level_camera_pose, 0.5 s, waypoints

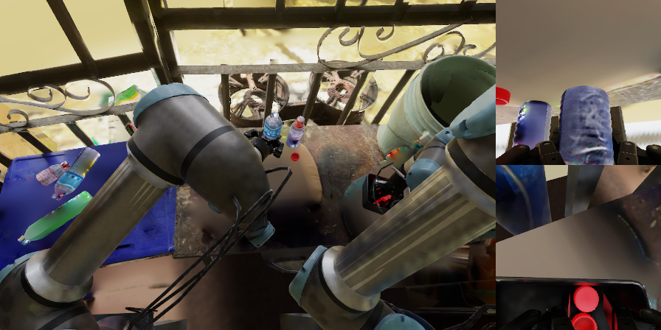R 466 834 306, -18 97 -16, -94 -12 32, 41. L 124 812 540, 44 47 76, -87 1 50, 55. Camera 867, 5 89 46, 100 -5 0
R617708326482597484406488532041 L531703385544547576413501550055

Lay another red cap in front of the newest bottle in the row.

R616711326482597484406488532040 L531703385545547576414501550072
